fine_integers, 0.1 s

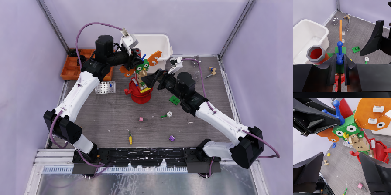R 306 -16 327, 73 68 -5, 53 -62 -58, 86. L 377 30 370, 46 -85 -25, -88 -48 0, 16. Camera -171 7 968, 49 -1 -87, -1 -100 0
30633,-1582,32712,-18005,-1087,-13271,8601,37709,2966,37049,17906,-10673,13920,1574

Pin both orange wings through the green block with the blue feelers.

31788,-3268,31221,-18829,-442,-13219,5476,37641,2950,36955,17750,-10587,13929,0
